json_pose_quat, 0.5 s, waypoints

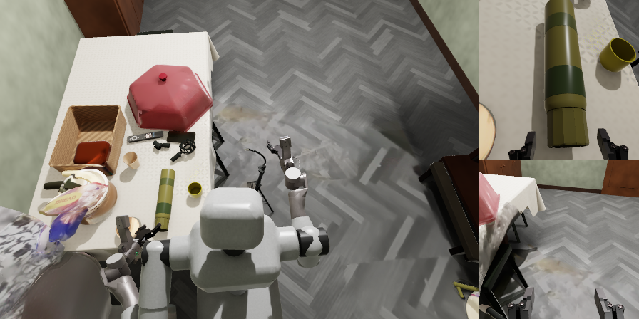R 570 -243 154, 95 13 -27, 14 -99 2, 70. L 197 365 104, 74 -27 -61, -7 -94 33, 70. Camera -185 -5 1349, 49 -3 -87, -8 -100 0
{"right": {"position": [0.570, -0.243, 0.154], "rotation": [0.035, -0.796, -0.064, -0.601], "gripper": 0.070}, "left": {"position": [0.197, 0.365, 0.104], "rotation": [0.165, 0.898, 0.038, 0.407], "gripper": 0.070}}

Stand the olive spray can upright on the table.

{"left": {"position": [0.193, 0.361, 0.096], "rotation": [0.168, 0.898, 0.042, 0.404]}}
